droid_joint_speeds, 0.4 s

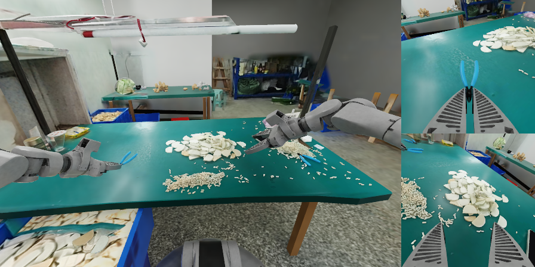R joints -32 -65 -49 -91 37 -28 43, 442 -214 134, 55 55 -62, 81 -52 26, 106. L joints 92 64 -14 -106 -49 46 -18, 368 416 79, 77 -21 -60, -33 -94 -10, 13. Base. Camera -241 22 520, 90 1 -43, 0 -100 -3

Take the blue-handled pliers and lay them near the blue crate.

[-0.17, 0.07, 0.27, 0.40, 0.32, -0.36, -0.39, 0.10, -0.63, -0.21, 0.25, 0.46, -0.03, 0.55, 0.28, 1.00, 0.000, 0.000, 0.000]
